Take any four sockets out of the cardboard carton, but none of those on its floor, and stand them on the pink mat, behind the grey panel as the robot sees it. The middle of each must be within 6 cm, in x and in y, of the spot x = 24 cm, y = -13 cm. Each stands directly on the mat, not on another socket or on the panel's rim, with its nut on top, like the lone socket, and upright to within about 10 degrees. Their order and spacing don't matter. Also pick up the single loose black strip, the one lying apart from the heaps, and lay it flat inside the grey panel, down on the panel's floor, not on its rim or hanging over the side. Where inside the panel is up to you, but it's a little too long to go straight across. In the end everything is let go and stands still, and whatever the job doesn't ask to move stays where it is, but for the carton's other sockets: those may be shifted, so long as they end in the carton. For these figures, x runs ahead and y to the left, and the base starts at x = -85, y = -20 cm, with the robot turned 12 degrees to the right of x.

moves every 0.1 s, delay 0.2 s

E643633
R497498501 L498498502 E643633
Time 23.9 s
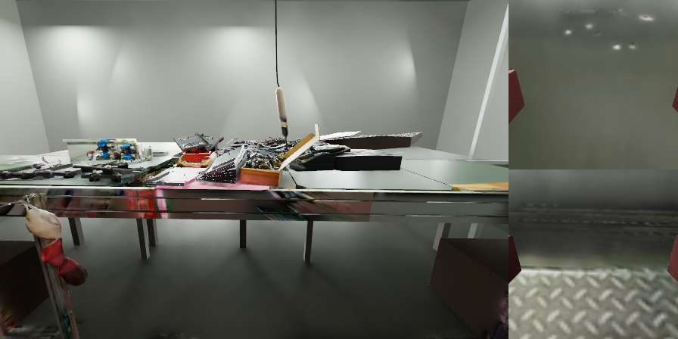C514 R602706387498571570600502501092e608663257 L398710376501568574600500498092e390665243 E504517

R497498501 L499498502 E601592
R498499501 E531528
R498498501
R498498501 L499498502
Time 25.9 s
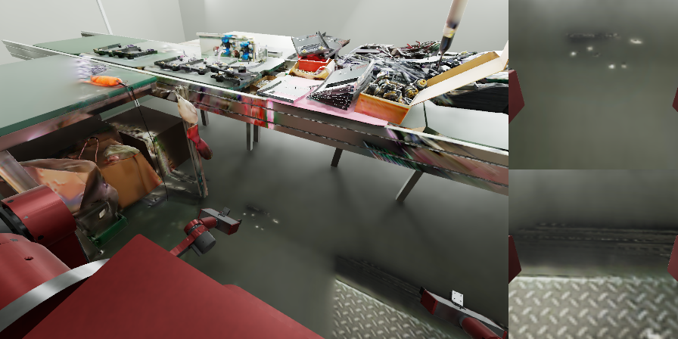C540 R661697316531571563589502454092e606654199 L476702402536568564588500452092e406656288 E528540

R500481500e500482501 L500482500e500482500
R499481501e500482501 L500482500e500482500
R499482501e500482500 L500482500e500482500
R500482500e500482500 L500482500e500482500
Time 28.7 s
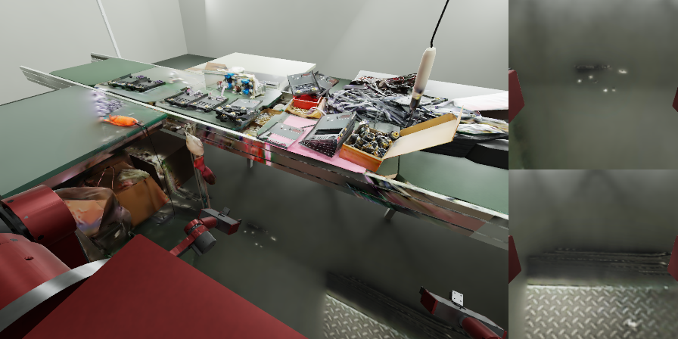C540 R662697317531571563589502454092e606654200 L476702403536568564587500451092e407656289 E528540

R499481500e500482500 L500482500e500482500
R500481500e500482500 L500482500e500482500
R500482500e500482501 L500482500e500482500
R499482500e500483500 L500482500e500483500
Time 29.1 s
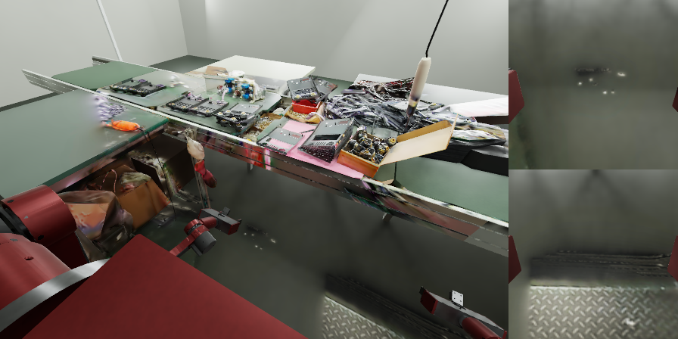C541 R658699321531571563589502454092e603656203 L472704406536568564588500452092e403658292 E528540

R499482500e500482500 L500482500e500482500
R500482500e500482500 L500483500e500482500
R500482500e500482501 L500482500e500482500
R500481501e500482501 L500482500e500482500
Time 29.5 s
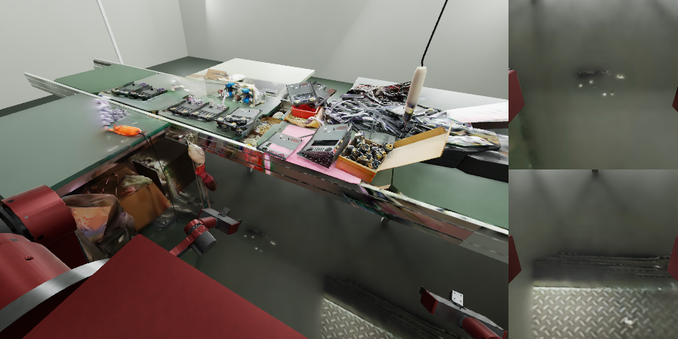C540 R660697317531571563589502454092e604654200 L475702404536568564587500451092e405657290 E528540

R500481501e500482500 L500482500e500482500
R499482500e500482500 L500482500e500482500
R499482500e499482500 L500482500e500482500
R500482500e500482500 L500482500e500482500
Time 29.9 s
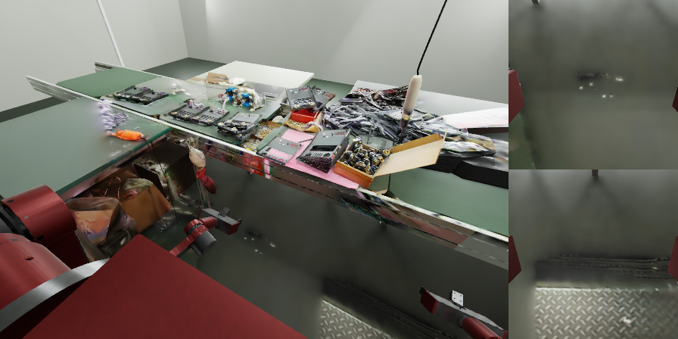C540 R661699319531571563589502454092e606657201 L475704404535568564588500452092e406659289 E528540

R500481500e500482500 L500482500e500482500
R500487500e500488500 L500488500e500488500
R499495500e500495500 L500495500e500495500
Re500499500 Le500499500
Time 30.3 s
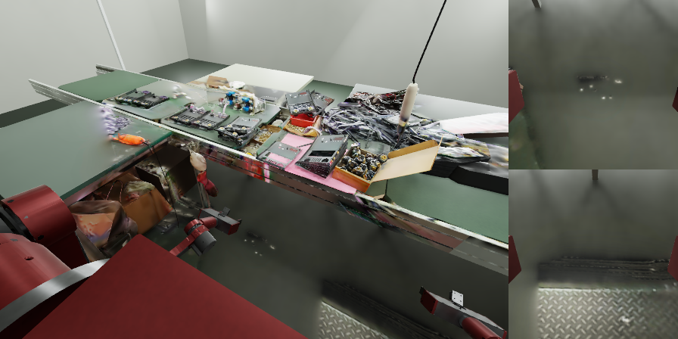C540 R658700314531571563589502454092e603658197 L473705400536568564588500452092e404660286 E528540

Re500499500 Le500499500
Re500499500 Le500499500
Re500499500 Le500499500
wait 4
R500493500e500493500 L500493500e500493500
R500486500e500486500 L500486500e500486500
R500482500e500482500 L500482500e500482500
R500482500e500482500 L500482500e500482500
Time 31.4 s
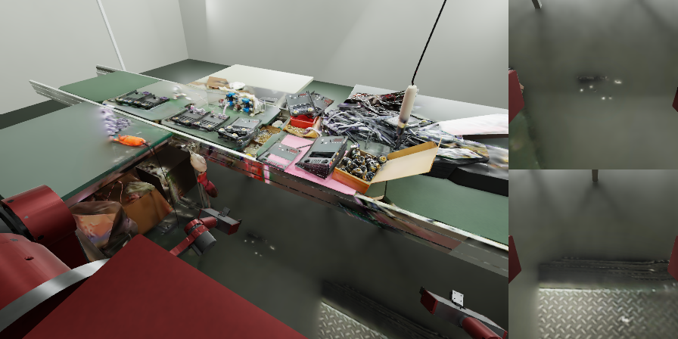C541 R663699315532571563588502453092e606656198 L478704402536568564587500451092e408658289 E528540

R500482500e500482500 L500482500e500482500
R500482500e500482500 L500482500e500482500
R500482500e500482500 L500482500e500482500
R500482500e500482500 L500482500e500482500
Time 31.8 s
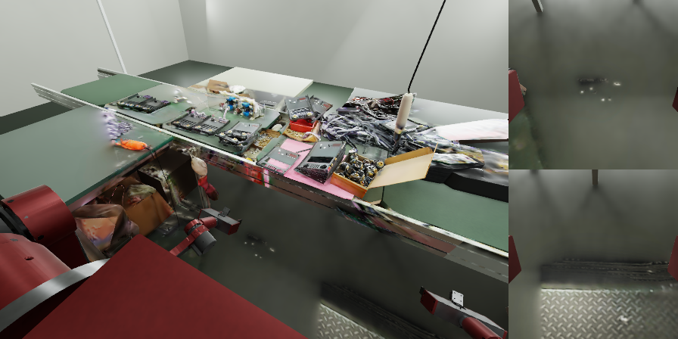C540 R660699314532571563588502453092e603656197 L475704401536568564587500451092e404658287 E528540

R500482500e500482500 L500482500e500482500
R500482500e500482500 L500482500e500482500
R500482500e500482500 L500482500e500482500
R500486500e500486500 L500486500e500486500
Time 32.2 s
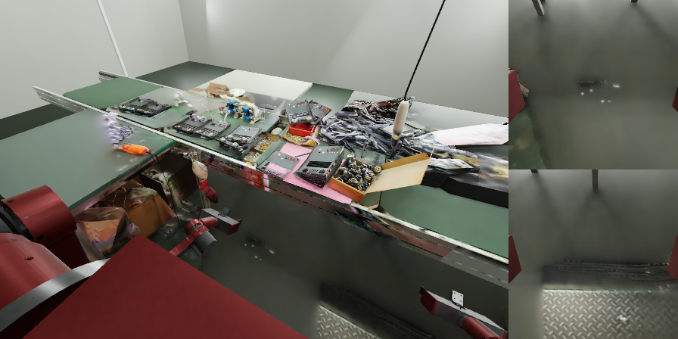C540 R660696320532571563588502453092e603653203 L475701407536568564587500451092e405655294 E528540

R500493500e500493500 L500493500e500493500
Re500497500 Le500497500
Re500497500 Le500497500
Re500497500 Le500497500
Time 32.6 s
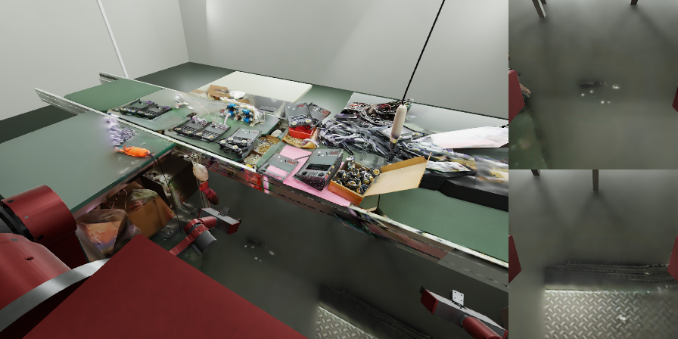C541 R659698314532571563588502453092e603657197 L475703402536568564587500451092e404659289 E528540

Re499497500 Le501497499
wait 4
L500497502e499499503
L500490509498498498500e496498514
L499479517496496496500e493496528
L498469524494496495500e489493541
L497460527492495495500e486488552
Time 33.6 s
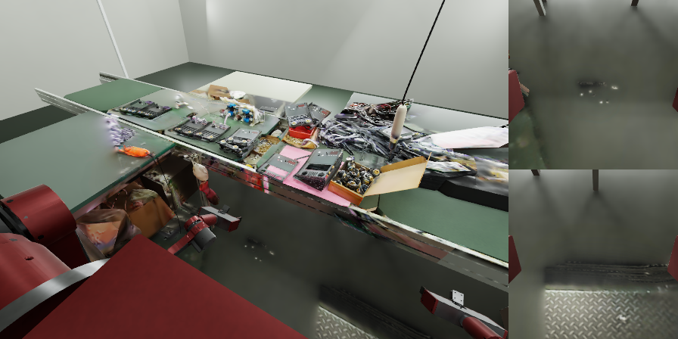C541 R659699314532571563588502453092e603657197 L475701404536569563588497453092e403658293 E528540

L495451527491494496500e483482560
L492445525491494497500e480475565
L487440521490494498500e478467567
L481438515489493500500e477460566
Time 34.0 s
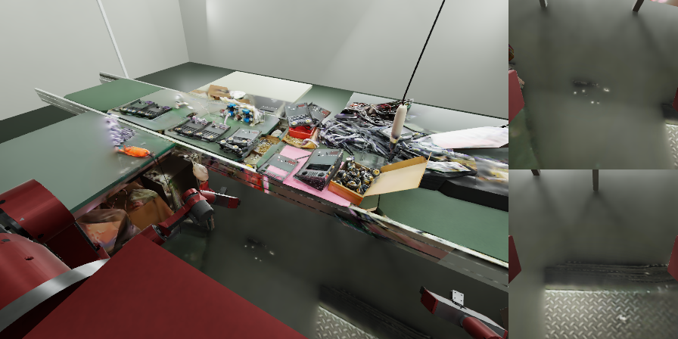C541 R659699314532571563588502453092e603657197 L473684414536574557591485462092e397652314 E528540

L474437509490492503500e476453563
L467437503491492505500e475449557
L461440498492492507500e475446550
L456443494493491509500e475445542
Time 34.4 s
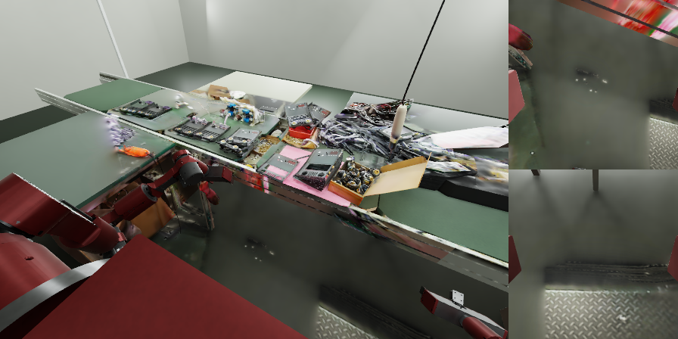C541 R659699314532571563588502453092e603657197 L464659419529583548595481476092e388635341 E528540

L454448491494491510500e477447534
L455455489496491510500e479453525
L460462490497492509500e482461517
L470472492498494507500e487470511
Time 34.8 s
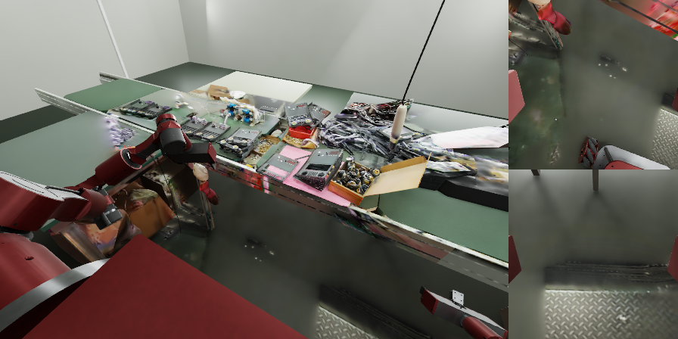C541 R659699314532571563588502453092e603657197 L446637416511590541599491491092e379615357 E528540

L482483495499497504500e492483506
L493493499e496494501
L499498500
hold
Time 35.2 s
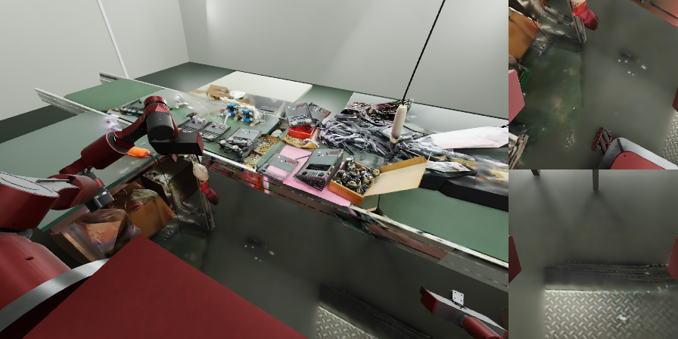C541 R659699314532571563588502453092e603657197 L435627413501592539600500498092e374604362 E528540

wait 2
B505501495
B509502491
B514503488
B517503485
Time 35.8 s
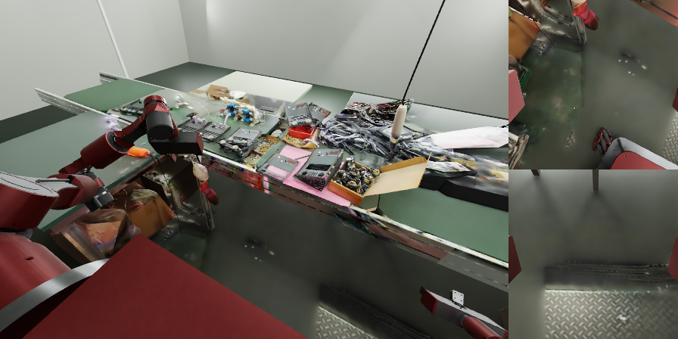C541 R660699314532571563588502453092e603657197 L436627413501592539600500498092e374603363 E528540

B519504484
B519504484
B519504483
B519504483
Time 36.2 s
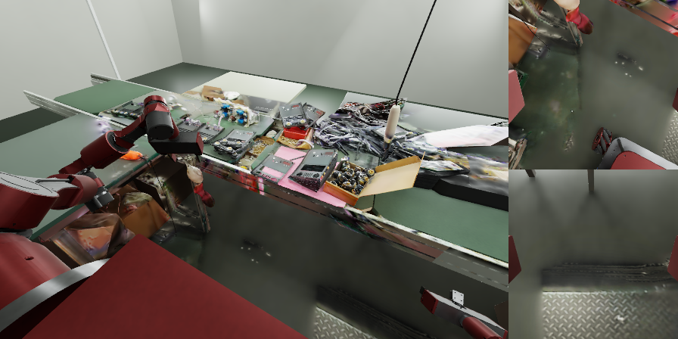C540 R660700317532571563588502453092e604658200 L436628416501592539600500499092e374605365 E528540

B519504483
B519504483
B519505483
B519505484
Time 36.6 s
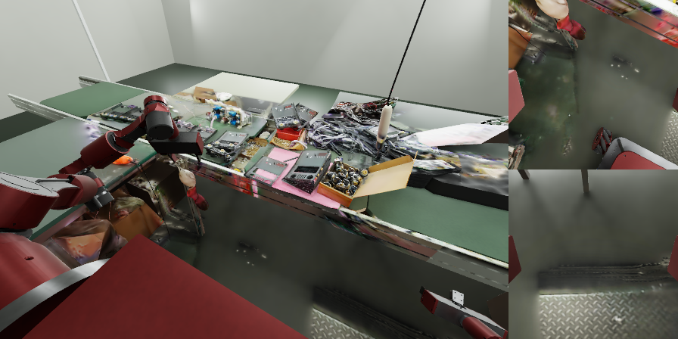C541 R660700314531571564589502455092e605658196 L434628409500592539600500500092e373605358 E528540

B519505484
B519504484
B519504483
B519504483
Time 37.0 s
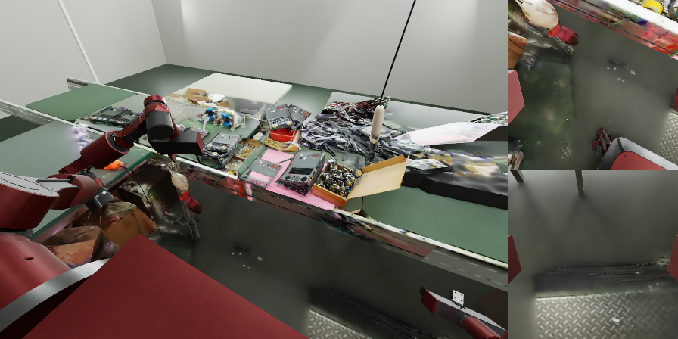C541 R659702315532571563588502452092e601660199 L435630416501592539600500498092e373607366 E528540

B519504483
B519504483
B519504483
B518505484
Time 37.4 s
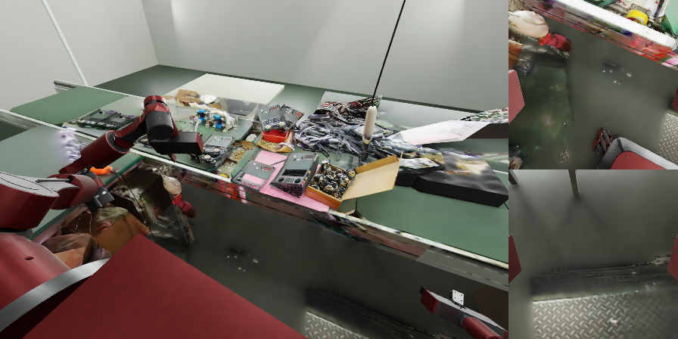C541 R659704316532571563588502453092e601662199 L435632416501592539600500498092e373608366 E528540

B518505484
B518505483
B519504483
B519504483
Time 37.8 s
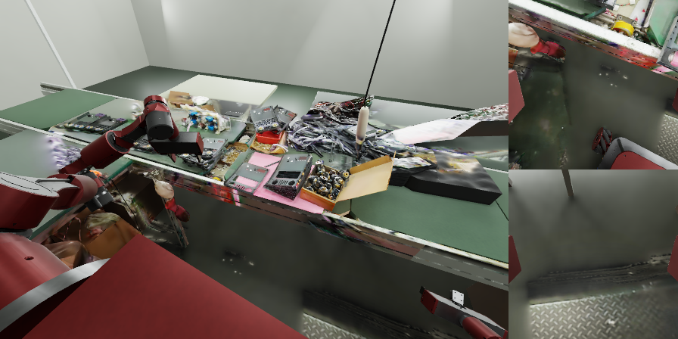C541 R661699315532571563588502453092e604657198 L437627415501592539600500498092e376604365 E528540

B519504483
B519504483
B519504484
B519504484
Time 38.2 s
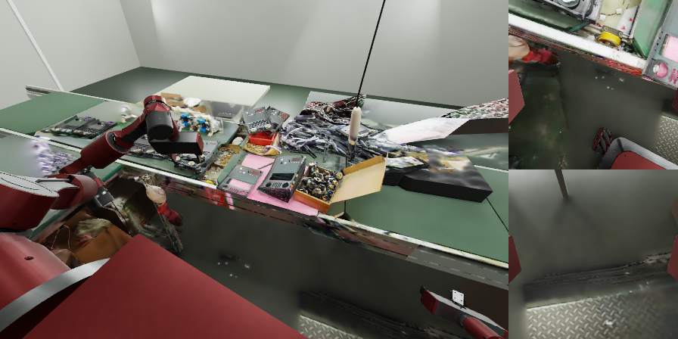C541 R662699315531571563589502454092e606657197 L437627412500592539600500499092e376604361 E528540

B519504484
B519504483
B519504483
B519504483
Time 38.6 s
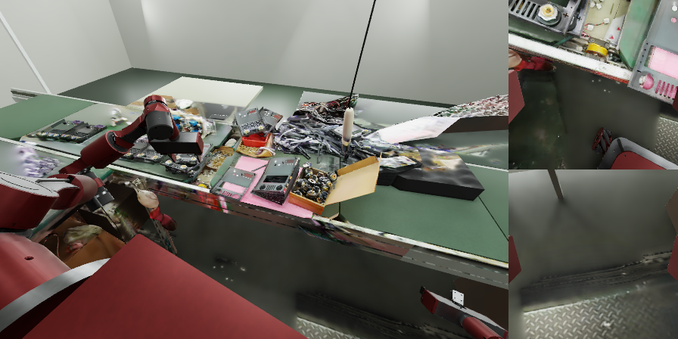C540 R662694314532571563588502453092e605651197 L438622413501592539600500498092e377598363 E528540

B518504483
B518504483
B518504483
B519504483
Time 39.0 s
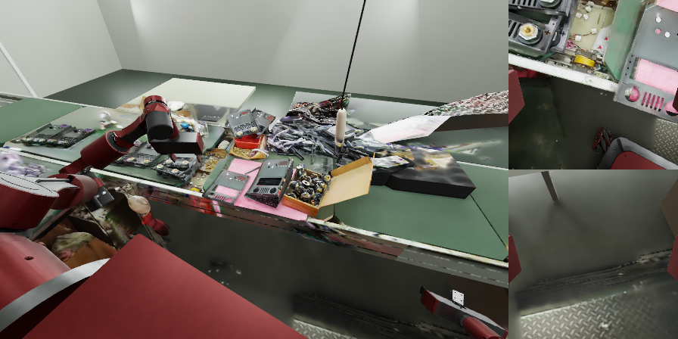C541 R660697311531571563588502453092e604655194 L436625409501592539600500499092e375602358 E528540

B519504484
B519503484
B519503484
B519503483
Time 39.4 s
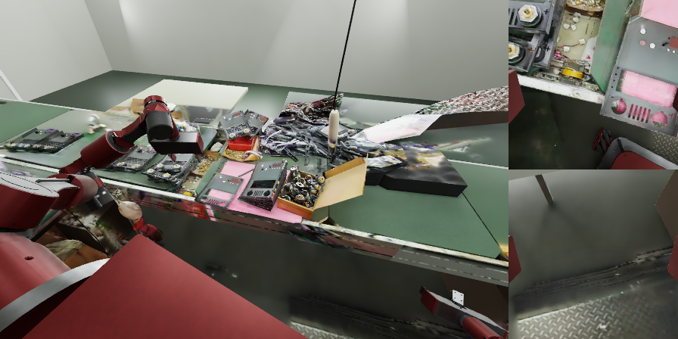C540 R662700319531571563588502453092e606658201 L438629417501592539600500499092e377605366 E528540

B519503483
B519503483
B519503483
B519503483
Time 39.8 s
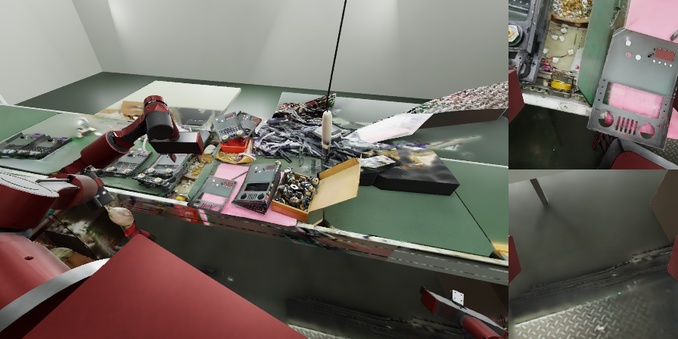C541 R663698315532571563588502453092e606656198 L439626414501592539600500498092e377603364 E528540

B519503483
B519502484
B520502484
B520502483
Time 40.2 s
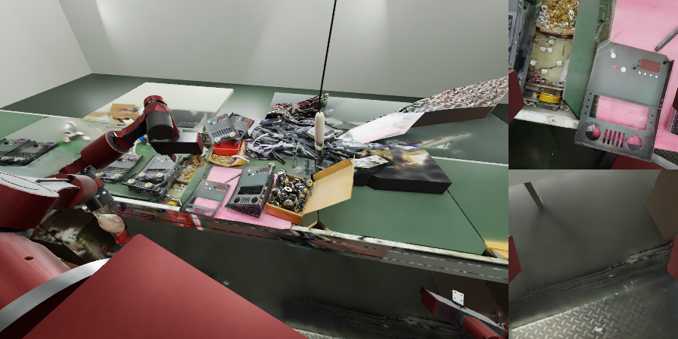C540 R664700318531571563589502454092e608658201 L439628416500592539600500499092e378605365 E528540

B520503483
B519503483
B519503483
B519503483
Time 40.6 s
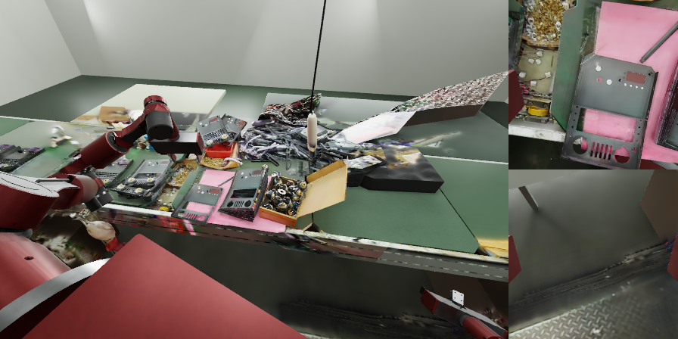C540 R661698315532571563588502453092e605656198 L437626414501592539600500498092e376603364 E528540

B519503483
B519503483
B519503484
B519503484
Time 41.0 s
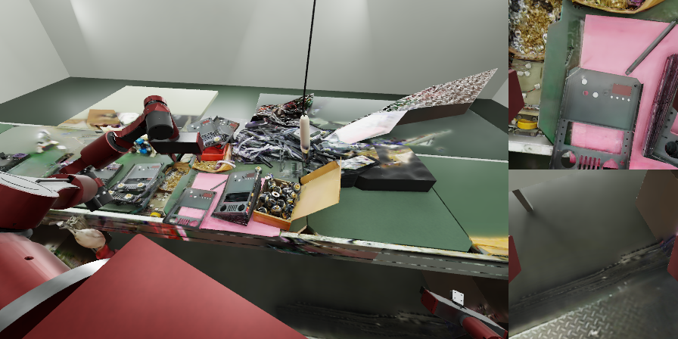C541 R660700312532571563588502452092e602658196 L436628413501592539600500498092e375605363 E528540

B519503484
B519503483
B520502483
B520502483
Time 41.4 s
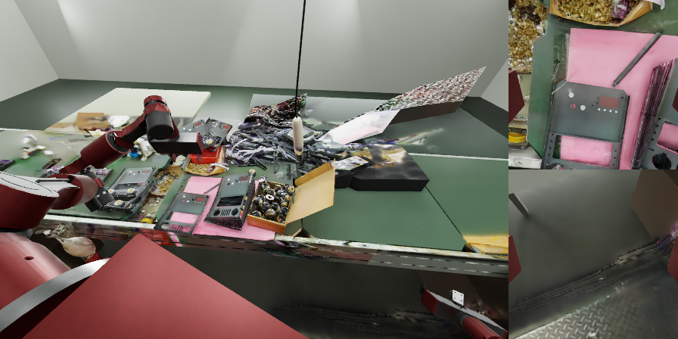C540 R659696314532571563588502453092e603654197 L435624413501592539600500499092e374601362 E528540

B520502483
B519503483
B514502488
B509501492
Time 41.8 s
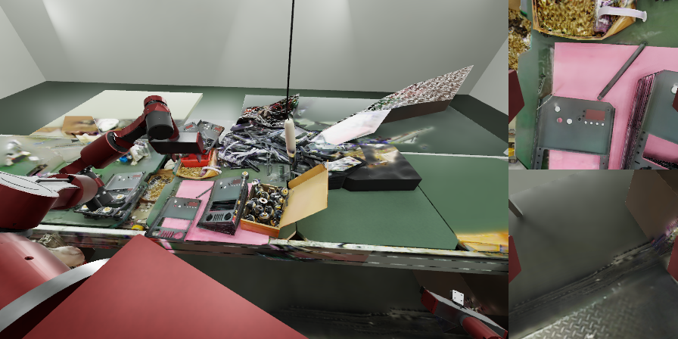C540 R660698318532571563588502453092e603655201 L436626417501592539600500498092e374602367 E528540

hold
hold
hold
hold
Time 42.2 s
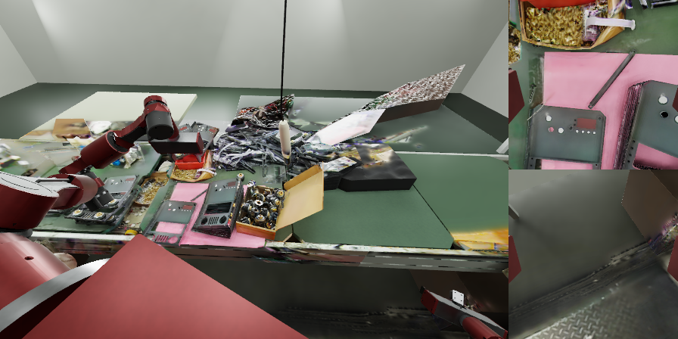C540 R662698315531571563589502454092e606656198 L437626413500592539600500499092e376603362 E528540

hold
L501509498498505501460
L501519497496510502460
L502531494493516503460
L503538492490521504470
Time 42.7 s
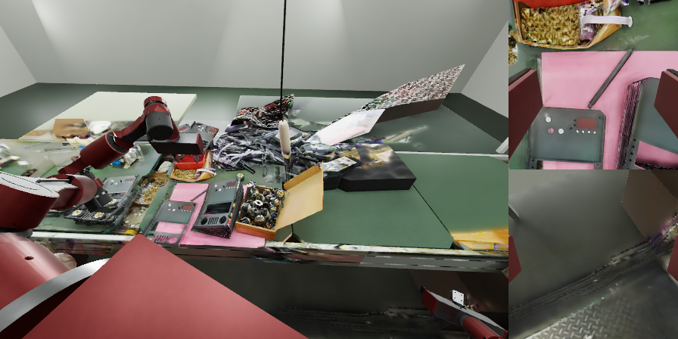C540 R662698316531571563589502454092e606656198 L438628413502592538600501493062e375603362 E528540

L503541492489522504487
L503540493490522504500
L502540494490521504500
L501540494490521503500
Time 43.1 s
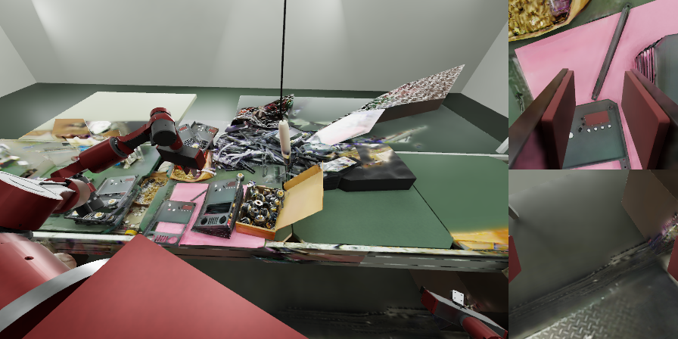C540 R662698316531571563589502454092e606656198 L439644410506597524593503463028e371604359 E528540

L501529496493515502500
L501519498495509502500
L500508500498505501500
hold
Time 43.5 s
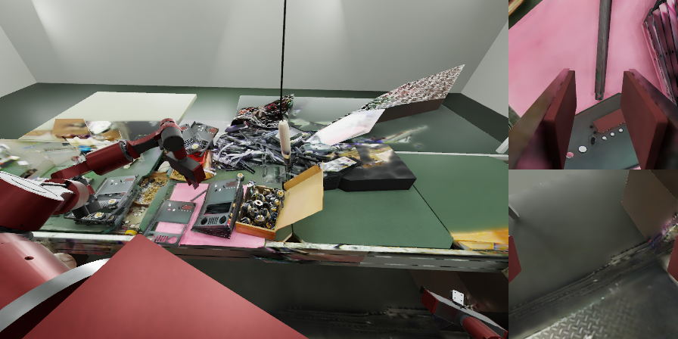C540 R662698316531571563589502454092e606656198 L439658408506599510580501440027e371605359 E528540

hold
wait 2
L501508499
L501516499
L501523499499500500500
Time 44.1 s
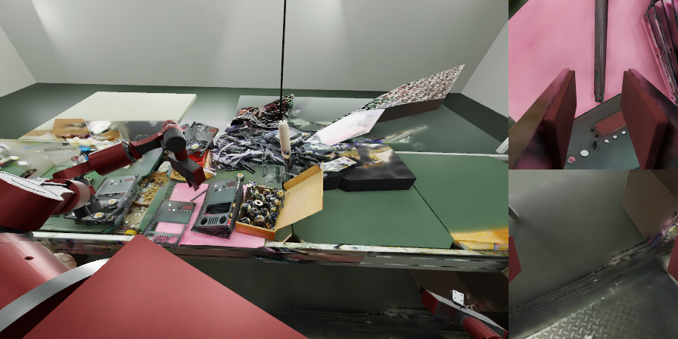C540 R662698316531571563589502454092e606656198 L439660408506599509578501438027e372606359 E528540

L501528498
L501524498
L500518499
L500511500
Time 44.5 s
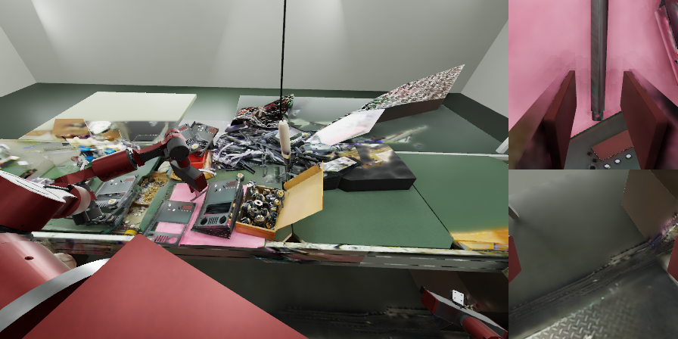C540 R662698316531571563589502454092e606656198 L440669407506599508578500437027e372609357 E528540

L500508499
L500504500499501500473
L500501500499501500473
L500500500500500500490
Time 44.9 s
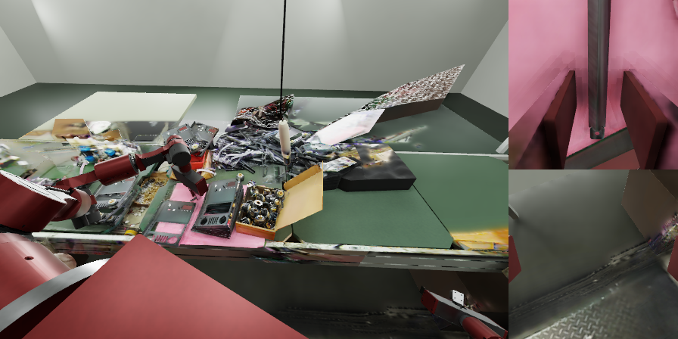C540 R662698316531571563589502454092e606656198 L440674407506600508578500437019e372611355 E528540

L500500500500500500491
L500500500500500500491
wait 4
L500493500
L500487500
L494480493
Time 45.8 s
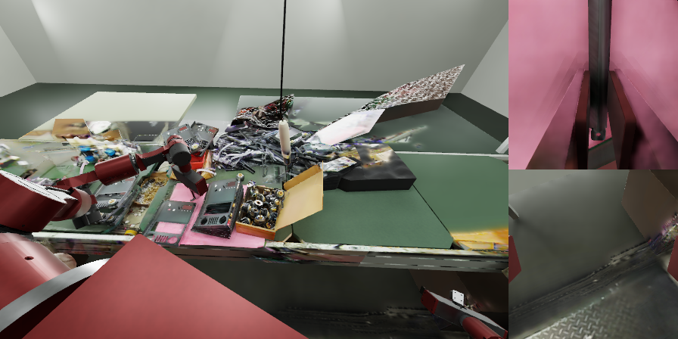C540 R662698316531571563589502454092e606656198 L439674407506600507578500437010e372611356 E528540

L490474487
L481470480
L475470473
L470475467500502501491
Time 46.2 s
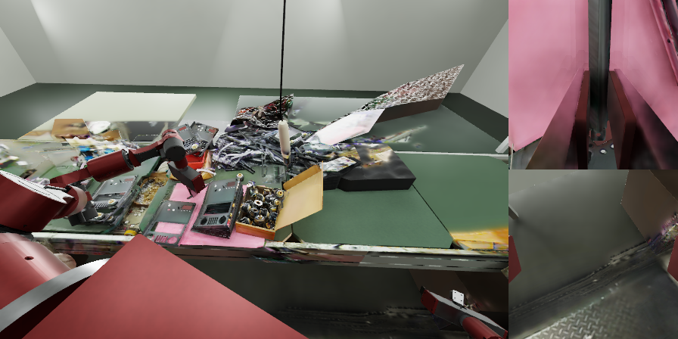C540 R662698315531571563589502454092e606656198 L437665403506600507577500437010e368607355 E528540

L468480465500505501491
L465491463500512501491
L464500461500518501491
L470513467499518501491
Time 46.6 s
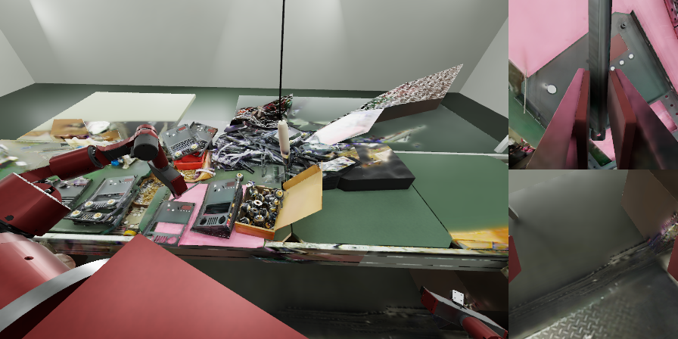C540 R662698316531571563589502454092e606656198 L425655390506600507573500432010e353599348 E528540

L475523474499516501491
L485522484499510500491
L493517492499506500491
L498508498500503500491
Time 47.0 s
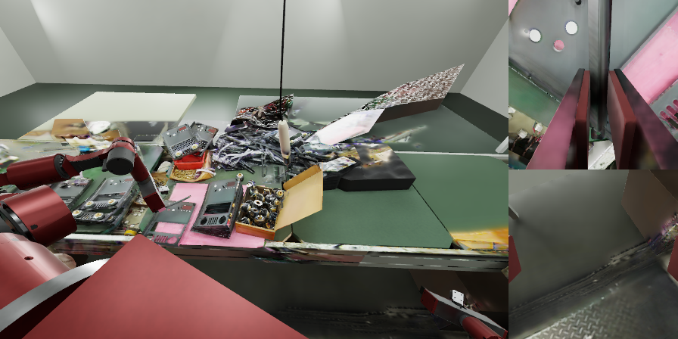C540 R662698316531571563589502454092e606656198 L414660378507600505555500416010e340594336 E528540

L500502499
hold
hold
hold
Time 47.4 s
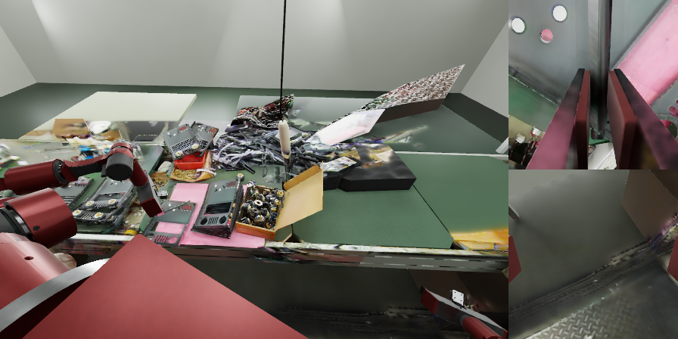C540 R662698316531571563589502454092e606656198 L413663376508600505551500414010e339595334 E528540

L500507500
L500515500
L500519500
L500519500
L500514499
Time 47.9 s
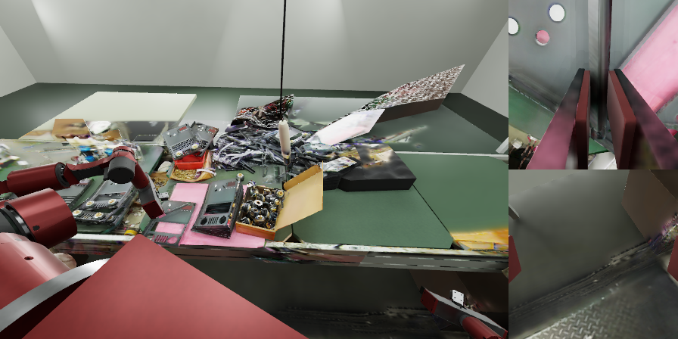C540 R662698316531571563589502454092e606656198 L413667377508600505551500414010e340597333 E528540

L500509499
L500504500499500500515
L500501500499500500515
L500500500500500500506
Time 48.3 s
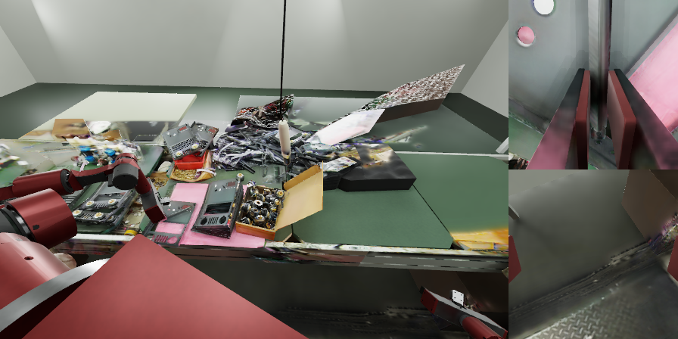C540 R662698316531571563589502454092e606656198 L413672376508600505551500414014e340600331 E528540

hold
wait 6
L501491500
L502483500
L520478501502494499500
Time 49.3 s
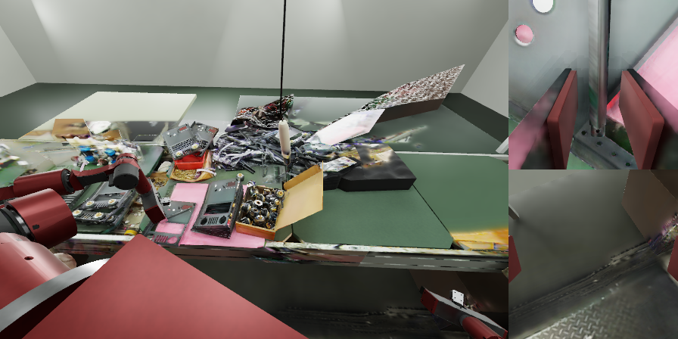C540 R662698316531571563589502454092e606656198 L413672376508600504551499414025e341600332 E528540

L538474503504488498500
L549470506505486497500
L552469507506485496500
L554469507506485496540
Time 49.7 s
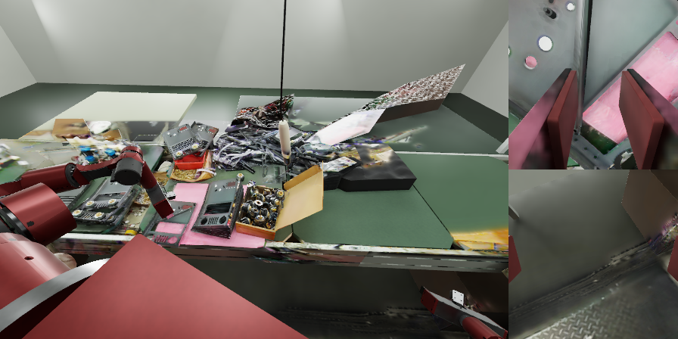C540 R662698316531571563589502454092e606656198 L423663377508599508562501421025e346601339 E528540

L554470506506486496540
L555469506506486496540
L555469505506485496527
L555469505506485496510
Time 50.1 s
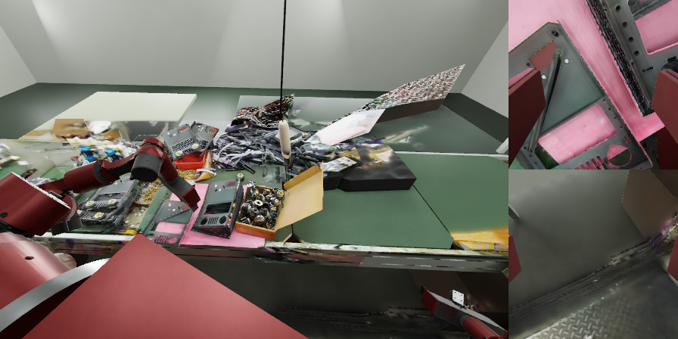C540 R662698315531571563589502454092e606656198 L445651379510598518579504438073e367611352 E528540

L555470505505485496500
L554470505505485496500
L554469505505486497500
L553470505505486497500
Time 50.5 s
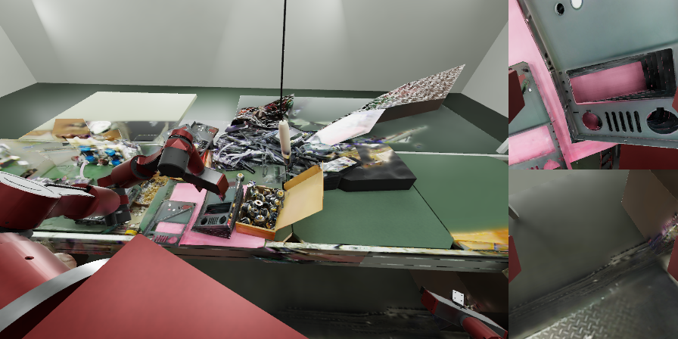C540 R662698315531571563589502454092e606656198 L467639381510595529591503459091e397615362 E528540

L552471505505486496500
L540477503504489497500
L530482502503492498500
L521488502502494499500
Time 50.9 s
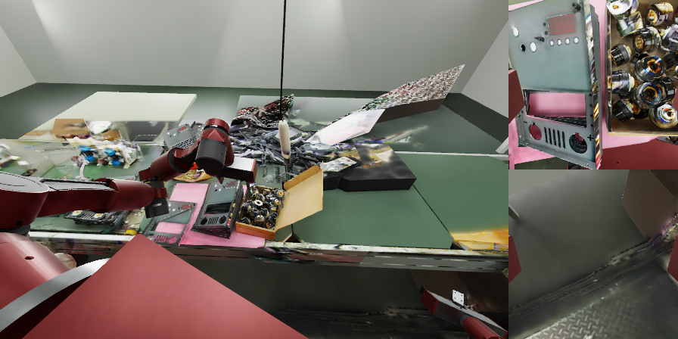C540 R662698315531571563589502454092e606656198 L488628383507593537598501479091e425612367 E528540

L516491501502496499500e524499495
L508495501e514502495
L503498500
hold
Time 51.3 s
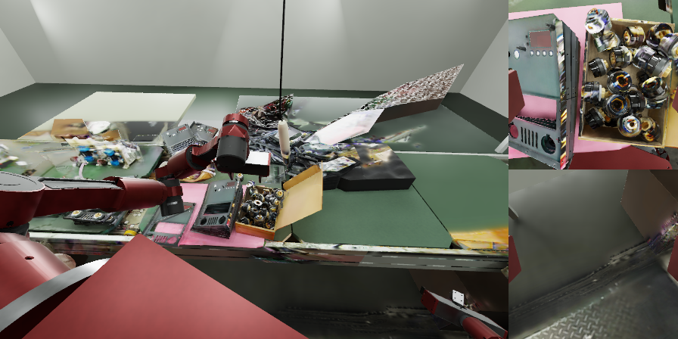C540 R662698315531571563589502454092e606656198 L496623384506591540599500487091e437610366 E528540

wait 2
L510502502500496500500
L521503504500493500500
L532504505500490500500
L539505506500488501500
